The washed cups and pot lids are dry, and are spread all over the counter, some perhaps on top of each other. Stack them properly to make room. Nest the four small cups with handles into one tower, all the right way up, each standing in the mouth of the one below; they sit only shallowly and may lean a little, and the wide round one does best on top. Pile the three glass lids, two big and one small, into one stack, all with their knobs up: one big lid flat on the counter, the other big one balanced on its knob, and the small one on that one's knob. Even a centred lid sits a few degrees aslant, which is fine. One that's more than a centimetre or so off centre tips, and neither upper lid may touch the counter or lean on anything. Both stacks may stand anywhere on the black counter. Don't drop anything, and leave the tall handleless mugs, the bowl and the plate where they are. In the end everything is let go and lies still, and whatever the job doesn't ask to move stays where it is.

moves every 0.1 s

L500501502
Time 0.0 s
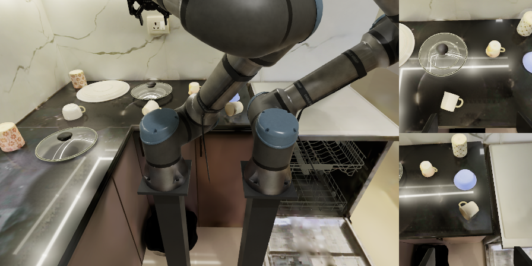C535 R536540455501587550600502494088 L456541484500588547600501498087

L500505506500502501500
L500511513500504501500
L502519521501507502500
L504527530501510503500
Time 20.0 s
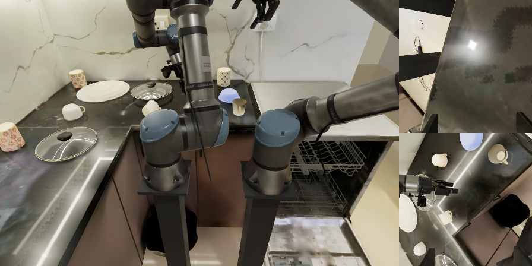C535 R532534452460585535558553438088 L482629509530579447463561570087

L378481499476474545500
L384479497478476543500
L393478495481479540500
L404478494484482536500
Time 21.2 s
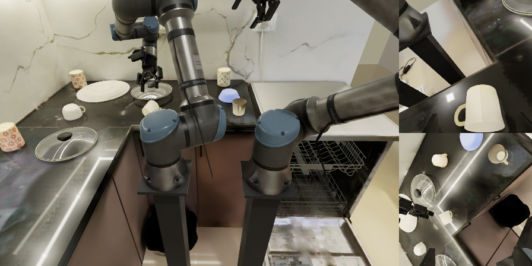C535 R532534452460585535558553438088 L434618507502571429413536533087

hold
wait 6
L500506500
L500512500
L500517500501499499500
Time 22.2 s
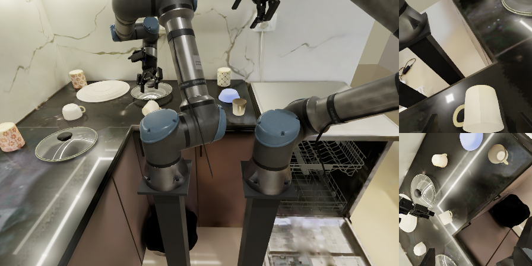C535 R532534452460585535558553438088 L434620507502570429412536533087

L500521500
L501523500
L501524500
L501525500
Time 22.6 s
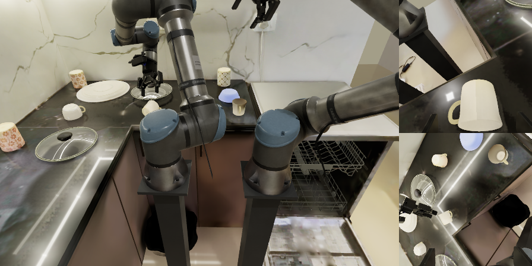C535 R532534452460585535558553438088 L434624507503571429412536532087

L500524500
L500519500
L500517497
L500514494
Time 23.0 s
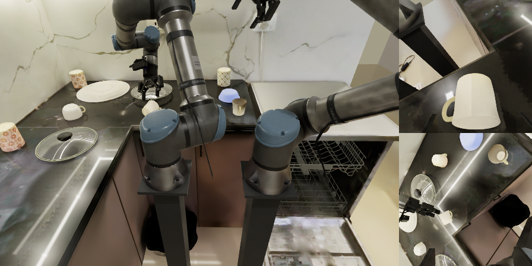C535 R532534452460585535558553438088 L434630507503571429412536532087

L500512493
L500511491
L500510491
L500509491
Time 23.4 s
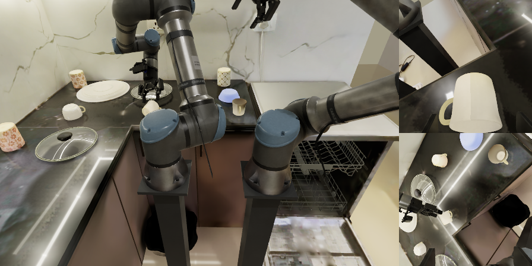C535 R532534452460585535558553438088 L434633505503571429413536532087

L500507492
L500506493
L500506493
L500505494
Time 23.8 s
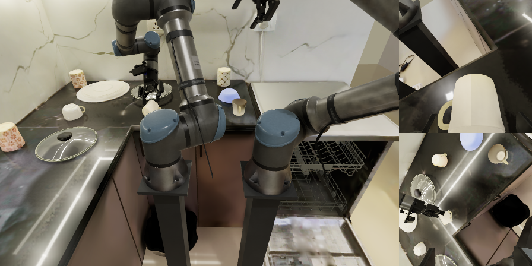C535 R532534452460585535558553438088 L434635503503571429413536532087

L500505495
L499504495
L499504496
L499503496
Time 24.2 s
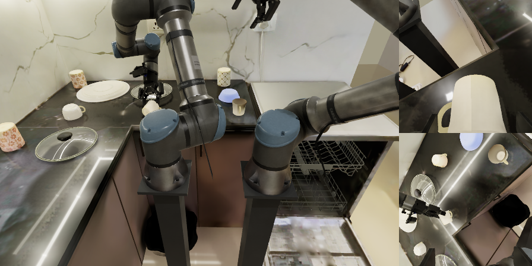C535 R532534452460585535558553438088 L434636502503571429413536532087

L499502497
L500502497
L500501497
L500502497
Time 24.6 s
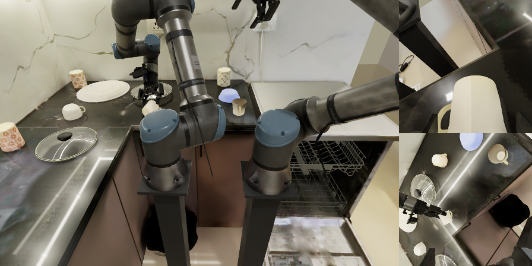C535 R532534452460585535558553438088 L434637501503571429413536532087

L500502497
L499502498
L499501498
L499501498
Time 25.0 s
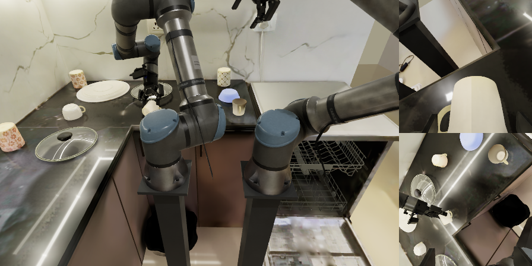C535 R532534452460585535558553438088 L435638500503571429413536532087

L499501498
L500502497
L500502497
L500501498
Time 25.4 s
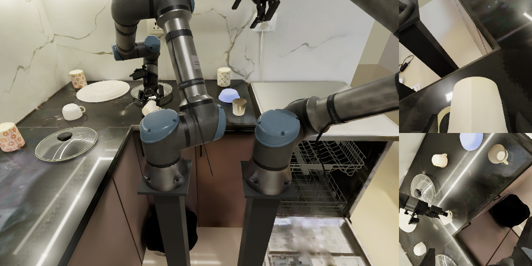C535 R532534452460585535558553438088 L435639499503571429413536532087

hold
hold
hold
hold
L499499500500500500460
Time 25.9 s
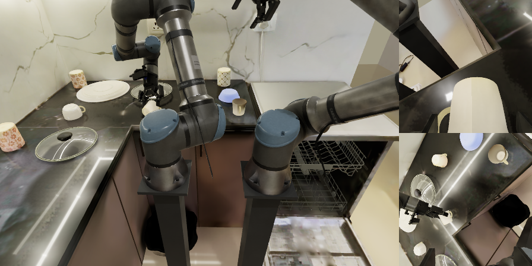C535 R532534452460585535558553438088 L435639499503571429413536532087

L499499500500500500460
L499499500500500500460
hold
L500499500500500500460
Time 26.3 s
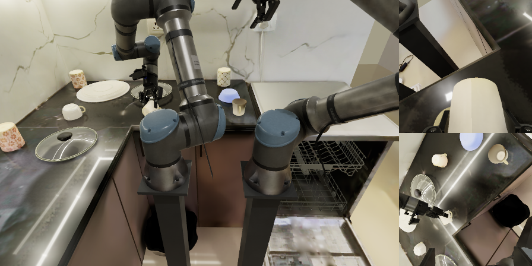C535 R532534452460585535558553438088 L434639499503571429413536532062

L500499500500500500460
L500500500500500500460
L500500500500500500460
L500494500
L500488500
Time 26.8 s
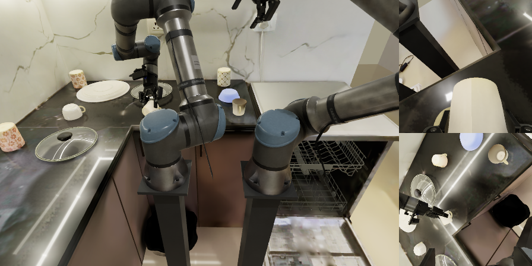C535 R532534452460585535558553438088 L434638499503571429413536532062

L500482500
L500479501
L500477501502501498490
L500477501504502495490
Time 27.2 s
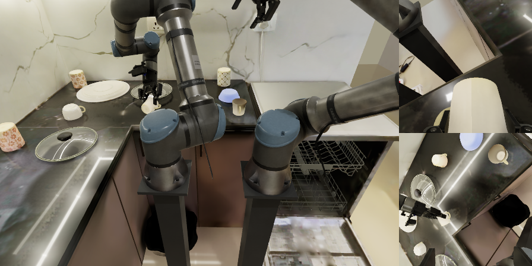C535 R532534452460585535558553438088 L434633499503571430413536533062

L501476501506504493490
L501476501507504491490
L501477500508505490490
L501477500508505490490
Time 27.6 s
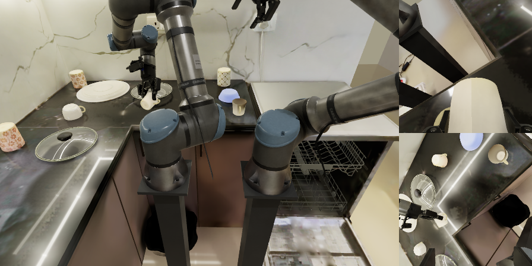C535 R532534452460585535558553438088 L434628499506574433416540538062

L501477500508505490490
L501477500508505490490
L501477500508505490490
L501477500508505489490
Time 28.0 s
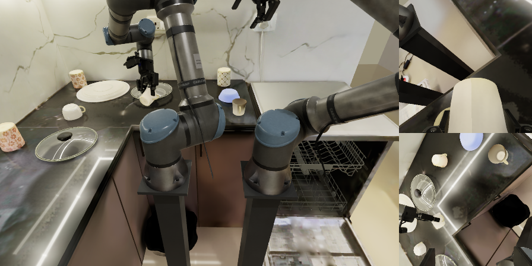C535 R532534452460585535558553438088 L434622500509578438422544544062

L501477500508505489490
L501478500508505489490
L501478500508505489490
L501478500508505489490
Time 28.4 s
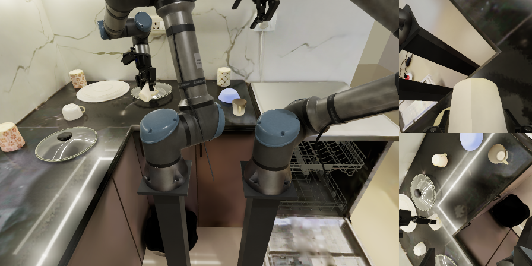C535 R532534452460585535558553438088 L434616500514581443428548550062

L501477500508505490490
L502477500508506490490
L501477500508506490490
L501477500508506490490
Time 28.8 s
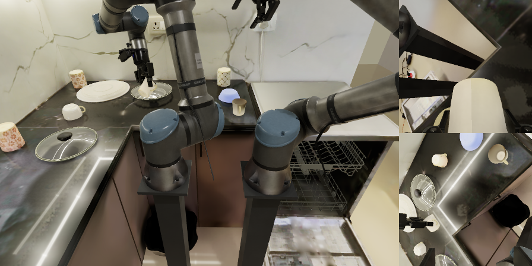C535 R532534452460585535558553438088 L435611500518583448435550557062

L501476501508505489490
L501476501508505489490
L501476501508505489490
L501476501508505489490
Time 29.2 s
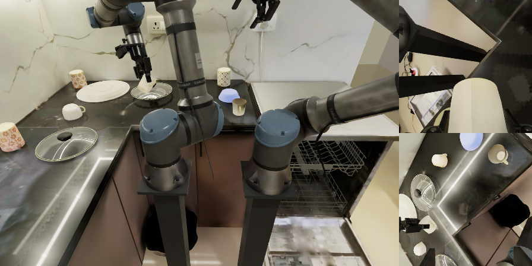C535 R532534452460585535558553438088 L435605500524585453442552563062

L501482501506504492490
L500488501505503495490
L500493501503501497490
L500496500
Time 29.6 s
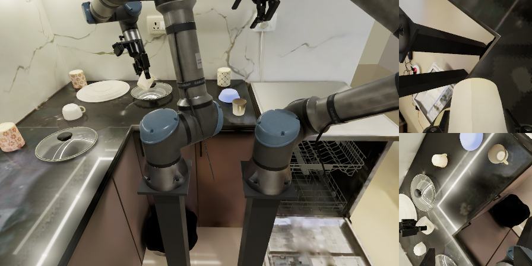C535 R532534452460585535558553438088 L435602500527585456446552567062

hold
hold
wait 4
L509504504501502499490
L532510512505507494490
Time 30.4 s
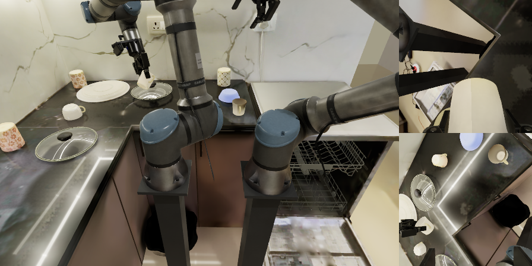C535 R532534452460585535558553438088 L435601500528586456446551567062

L568520523511514488490
L610529531518523480490
L598525526516520482490
L628529526520526476490
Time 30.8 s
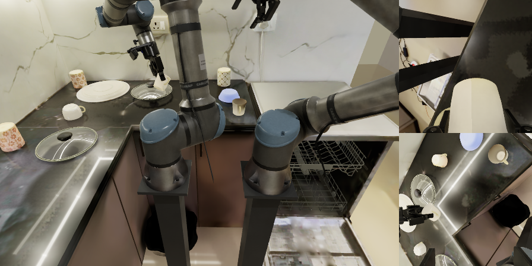C535 R532534452460585535558553438088 L455607507533586462464549579062

L598521517515520482490
L630524513520526476490
L601517507516520481490
L632518500521527475490
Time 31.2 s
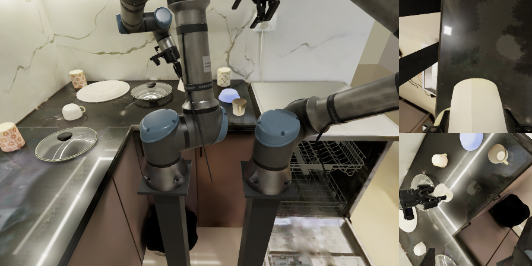C535 R532534452460585535558553438088 L483612511542585468488540591062

L602513497516521480490
L628513487520526475490
L643510475522529471490
L617508477518524476490
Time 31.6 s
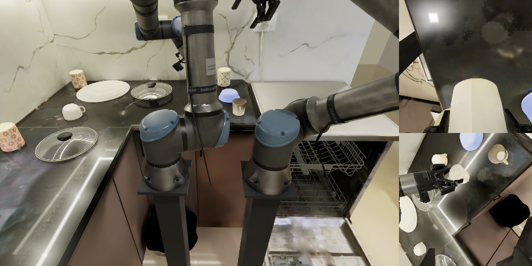C535 R532534452460585535558553438088 L508615510550582471510527596062

L620505468519525475490
L606502465517523477490
L587500467514519481490
L561499475510514486490
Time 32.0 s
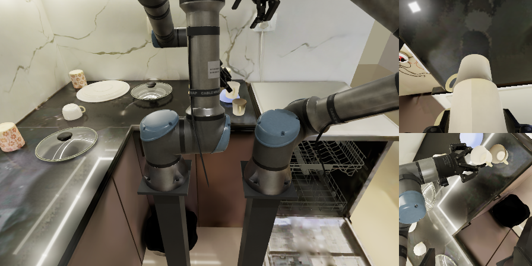C535 R532534452460585535558553438088 L538616502561574472535506593062

L537499483506508492490
L520500491503504496490
L510500495501502498490
L505500498
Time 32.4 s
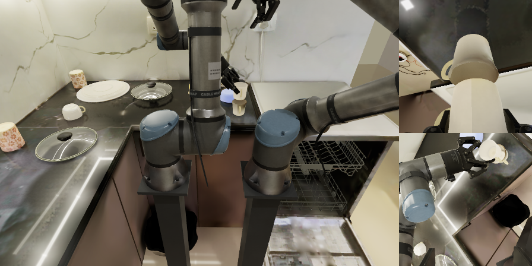C535 R532534452460585535558553438088 L545616499564572472540501592062

L503500499
L501501499
hold
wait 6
L499503500
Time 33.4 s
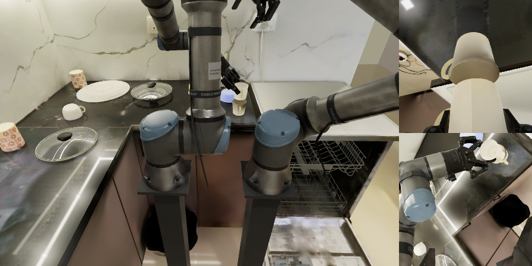C535 R532534452460585535558553438088 L545616499564571471541501591062

L499506500
L499508500
L499509500
L499508500
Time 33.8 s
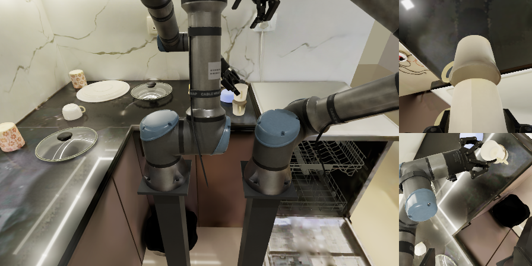C535 R532534452460585535558553438088 L545618498564571471540501591062

L499508500
L499508501
L500508501
L500508501
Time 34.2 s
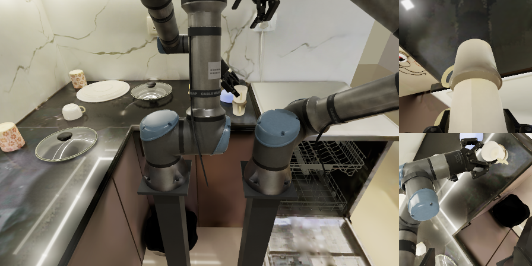C535 R532534452460585535558553438088 L545620498564571471540501591062

L500507501
L500506500
L500505500
L500505500
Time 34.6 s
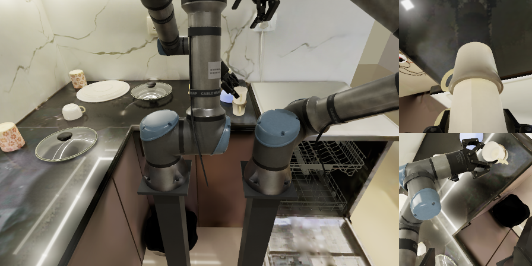C535 R532534452460585535558553438088 L545621498564571471540501591062

L500504501
L501504501
L501504501
L501504501
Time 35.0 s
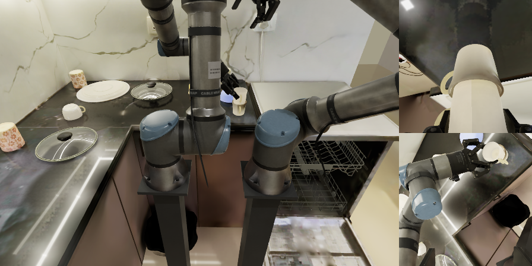C535 R532534452460585535558553438088 L545622498564571471540501591062

L501504500
L501504500
L500504500
L500504500
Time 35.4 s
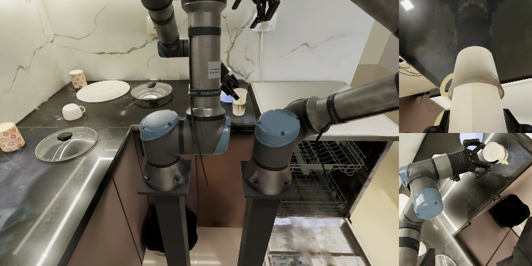C535 R532534452460585535558553438088 L545623498564571471540501591062

L500504500
L501504500
L501503501
hold
